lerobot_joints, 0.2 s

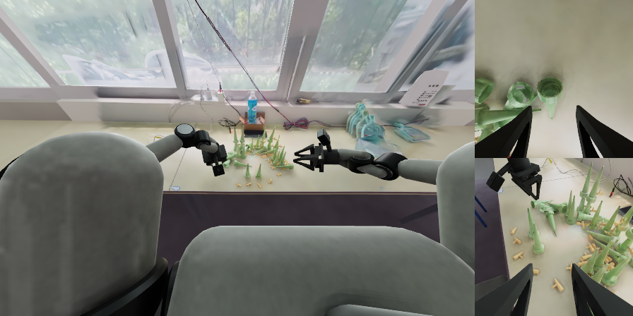R joints -40 86 -64 -111 53 -21 -40, 445 -184 150, 35 86 -38, 93 -37 0, 39. L joints -29 52 -35 -113 -52 -35 -74, 503 155 51, 23 -1 -97, -28 96 -8, 45. Torso joints 549. Base. Camera 66 57 531, 70 0 -71, 0 -100 0
{"right_j1.pos": -40.1, "right_j2.pos": 85.8, "right_j3.pos": -63.8, "right_j4.pos": -111.0, "right_j5.pos": 53.1, "right_j6.pos": -21.5, "right_j7.pos": -40.3, "right_grip.pos": 43, "left_j1.pos": -29.1, "left_j2.pos": 52.0, "left_j3.pos": -35.1, "left_j4.pos": -113.5, "left_j5.pos": -52.2, "left_j6.pos": -35.0, "left_j7.pos": -74.4, "left_grip.pos": 50, "t1.pos": 549.4, "forward.pos": 0.0, "left.pos": 0.0, "turn_left.pos": 0.0}

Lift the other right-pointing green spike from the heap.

{"right_j1.pos": -40.1, "right_j2.pos": 85.8, "right_j3.pos": -63.8, "right_j4.pos": -111.0, "right_j5.pos": 53.1, "right_j6.pos": -21.5, "right_j7.pos": -40.3, "right_grip.pos": 45, "left_j1.pos": -28.0, "left_j2.pos": 50.0, "left_j3.pos": -35.1, "left_j4.pos": -110.8, "left_j5.pos": -55.6, "left_j6.pos": -35.9, "left_j7.pos": -72.5, "left_grip.pos": 51, "t1.pos": 549.4, "forward.pos": 0.0, "left.pos": 0.0, "turn_left.pos": 0.0}
